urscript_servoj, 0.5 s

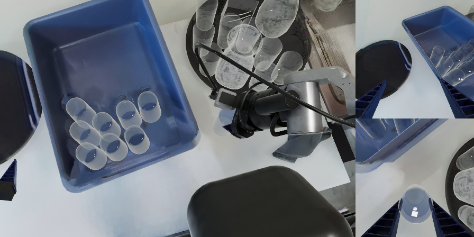R joints 79 -138 -73 -132 -75 36 -66, 332 -137 111, 26 39 -88, 83 -56 0, 52. L joints 47 66 59 -123 108 50 117, 339 422 268, 77 -29 -58, -36 -93 -2, 103. Camera 130 58 1013, 25 -7 -97, -26 -97 0
servoj([1.3714, -2.4134, -1.2754, -2.3056, -1.3026, 0.6251, -1.1559]) # right
rq_move(126) # right
servoj([0.8151, 1.1497, 1.0367, -2.1475, 1.8868, 0.8707, 2.0492]) # left
rq_move(0) # left

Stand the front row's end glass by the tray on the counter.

servoj([1.4023, -2.4331, -1.2667, -2.2923, -1.2493, 0.6047, -1.1271]) # right
rq_move(148) # right
